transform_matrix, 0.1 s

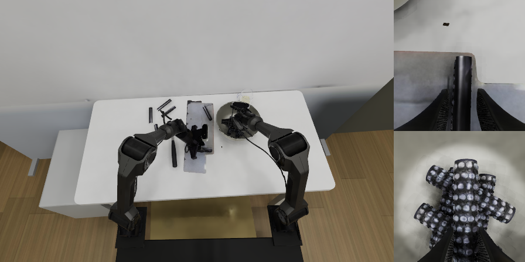R 423 -169 63, 38 -8 -92, -20 -98 0, 20. L 321 8 42, -3 -51 -86, -100 4 1, 29. Camera -131 38 1007, 49 -1 -87, -3 -100 -1
right matrix: 0.903 -0.203 0.379 0.423 -0.188 -0.979 -0.076 -0.169 0.387 -0.003 -0.922 0.063; gripper: 0.020
left matrix: -0.024 -0.999 -0.029 0.321 -0.861 0.036 -0.507 0.008 0.508 0.013 -0.861 0.042; gripper: 0.029

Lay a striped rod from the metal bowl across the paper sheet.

right matrix: 0.895 -0.211 0.393 0.399 -0.224 -0.975 -0.014 -0.156 0.386 -0.076 -0.920 0.111; gripper: 0.014
left matrix: 0.247 -0.968 -0.034 0.331 -0.773 -0.176 -0.610 -0.015 0.585 0.177 -0.792 0.090; gripper: 0.040
